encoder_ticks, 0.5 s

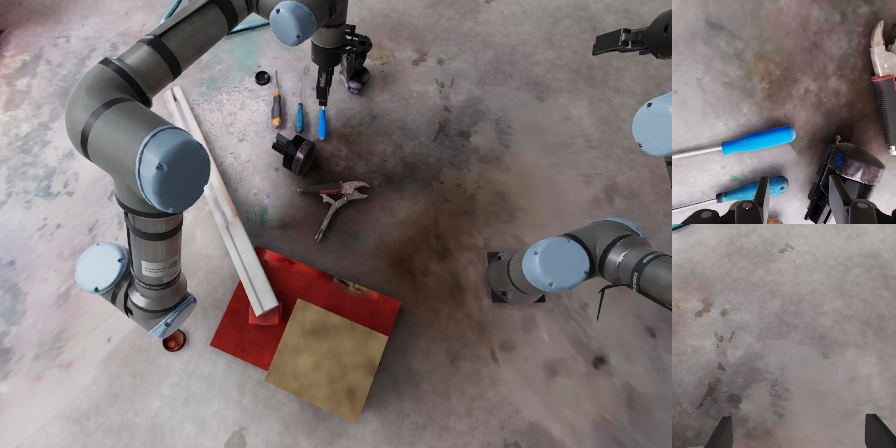R joints -71 -53 -110 -79 82 17, 372 -554 431, 48 2 -88, 0 -100 -2, 88. L joints -124 -123 -67 -94 86 65, 452 12 170, -24 8 -97, -96 15 25, 45. Camera -143 -21 1060, 27 0 -96, -1 -100 -1
1237,1440,798,1150,2981,2237,88,636,650,1285,975,3028,2792,45

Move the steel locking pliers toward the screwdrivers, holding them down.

1237,1440,798,1150,2981,2237,88,420,726,1024,1090,3216,2434,45
